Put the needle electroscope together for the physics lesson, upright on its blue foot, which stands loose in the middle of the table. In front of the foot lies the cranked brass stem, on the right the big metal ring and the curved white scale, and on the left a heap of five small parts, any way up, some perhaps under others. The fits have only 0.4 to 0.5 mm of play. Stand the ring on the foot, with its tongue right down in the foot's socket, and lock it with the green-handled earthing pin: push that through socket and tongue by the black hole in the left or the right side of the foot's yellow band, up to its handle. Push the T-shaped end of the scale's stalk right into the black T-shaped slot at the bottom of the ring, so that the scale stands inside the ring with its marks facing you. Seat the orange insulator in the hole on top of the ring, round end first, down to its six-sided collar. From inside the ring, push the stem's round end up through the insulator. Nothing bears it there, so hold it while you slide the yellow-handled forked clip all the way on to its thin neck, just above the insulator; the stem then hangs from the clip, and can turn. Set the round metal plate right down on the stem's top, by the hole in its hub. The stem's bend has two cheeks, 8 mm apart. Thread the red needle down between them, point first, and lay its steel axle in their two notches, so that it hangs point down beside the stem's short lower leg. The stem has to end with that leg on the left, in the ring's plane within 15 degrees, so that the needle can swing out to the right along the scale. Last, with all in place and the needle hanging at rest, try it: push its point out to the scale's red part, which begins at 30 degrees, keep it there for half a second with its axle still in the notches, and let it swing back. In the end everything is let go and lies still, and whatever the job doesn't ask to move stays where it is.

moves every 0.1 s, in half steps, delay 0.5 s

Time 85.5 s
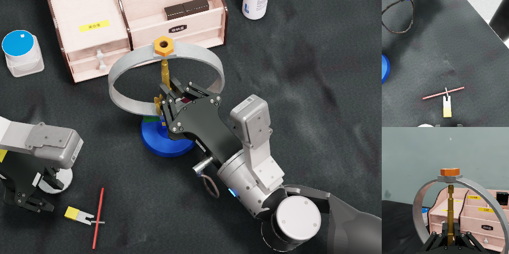C563 R493677351436489576576504564010e603652276 L453703316539591485469497405028e417598261

L510528492e500524500
L509518495
L502510500502500502492
L502506502502500502492
L500504498500502500476
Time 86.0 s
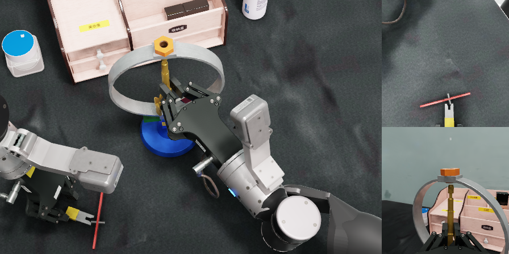C563 R493677351436489576576504564010e603652276 L457713314527596488469497405028e419598263

L500502498500500500479
L498502500500500500485
L498500500500500500485
L498500500500500500485
hold
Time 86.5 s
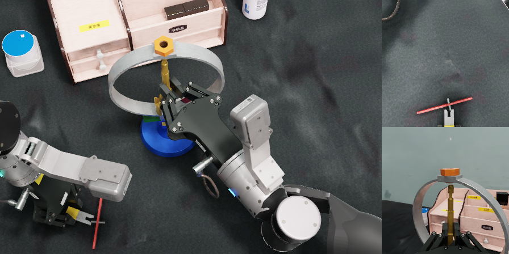C563 R493677351436489576576504564010e603652276 L458715314527596488469497405016e419601263

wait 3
L498494500
L498488500
L502468500
L502452502
L503452505
L503460505
L503478505
L503490505
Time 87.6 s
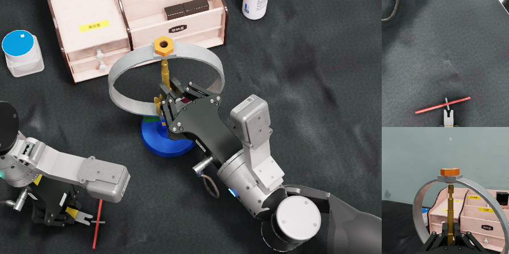C563 R493677351436489576576504564010e603652276 L458713313526596488469496405016e418600262

L504496503
L502496502
L502496502
L504496503
L502496502
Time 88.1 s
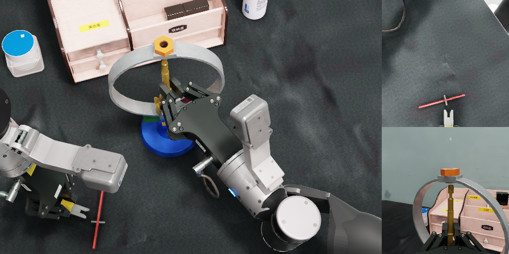C563 R493677351436489576576504564010e603652276 L458706313526596488469497405016e417596260

L502498500
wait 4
L503486507500498500490
L504472511500496500490
L510442524500492500490
L514422533500490500490
L520408546502488498490
L522406549500486498490
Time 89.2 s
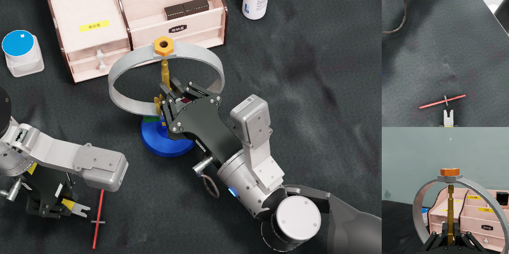C563 R493677351436489576576504564010e603652276 L458704314527596488470497405015e417595260

L523404553502486498490
L525406555504486499490
L528410558502484498490
L532414561502482498490
L537420566505480497490
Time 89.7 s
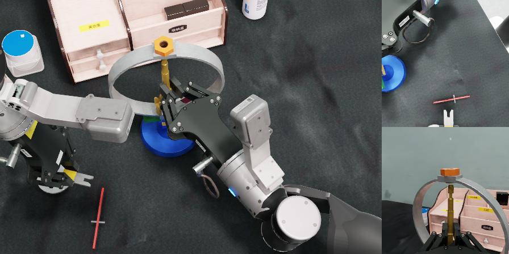C563 R493677351436489576576504564010e603652276 L462685322529595490480496402016e418588260

L541424568507478497490e540464525
L539446556507482497490e539470523
L529468542504488499490
L523484529502492498490
L522486524502494498490
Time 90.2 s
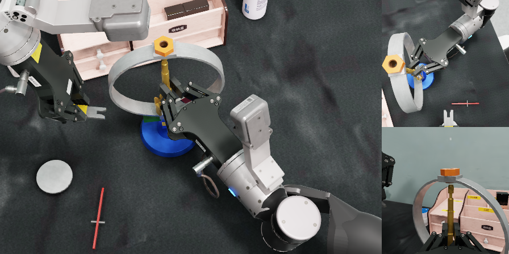C563 R493677351436489576576504564010e603652276 L470663336533594497497498400016e423581264

L515492517502494498490
L514496513
L517498509e517486507
L517500509500498500490e519484507
L510500510
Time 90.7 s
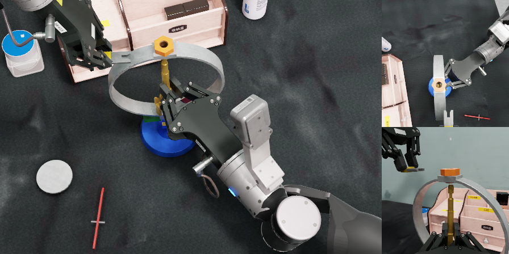C563 R493677351436489576576504564010e603652276 L477653346535593504509501400016e430577268

L511500508502498500490
L509500506
L508500501
L510502502
L508502501
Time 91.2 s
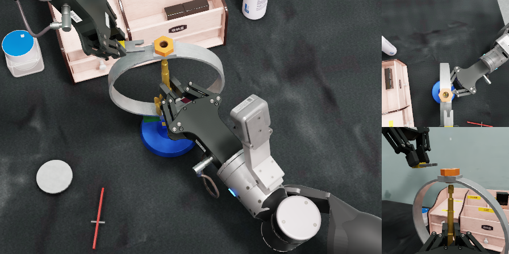C563 R493677351436489576576504564010e603652276 L481653349536593505511501401016e432575270

L506502501e508492501
Le506492501
hold
hold
hold
